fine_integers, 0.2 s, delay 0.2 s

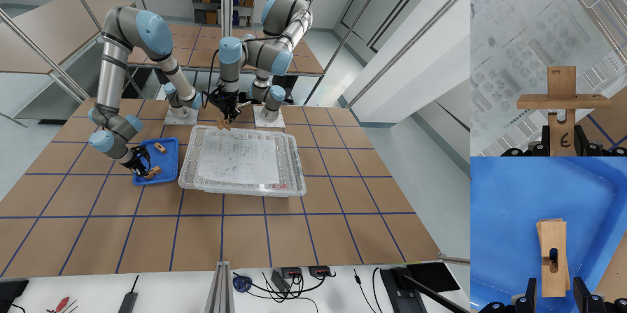R 554 -469 74, 0 1 -100, 83 56 0, 42. L 362 15 318, 0 0 -100, -66 -75 0, 28. Camera 870 7 819, -49 7 -87, 2 100 6
55352,-46884,7414,-14801,-27676,-68,4219,36199,1536,31850,29371,-11143,44,2821

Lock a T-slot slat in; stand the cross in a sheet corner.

55358,-46891,5306,-14812,-27690,-43,4268,36197,1535,31849,29374,-11138,47,11
